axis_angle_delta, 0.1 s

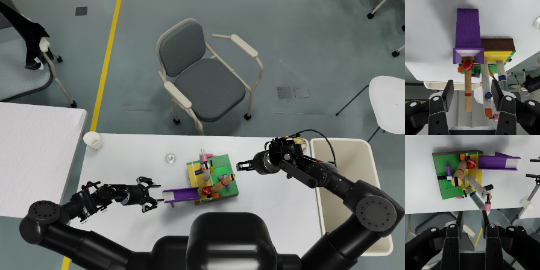R 342 -96 395, 14 42 -89, -25 89 38, 30. L 273 223 203, 24 -65 -72, 95 31 3, 56. Camera 28 29 1372, 41 3 -91, 6 -100 0

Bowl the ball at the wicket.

right position: 0.0 0.0 0.0; rotation: -0.04 -0.95 0.30 0.1; gripper: 3.0
left position: 1.3 2.8 0.2; rotation: 0.43 -0.59 0.69 4.9; gripper: 5.7
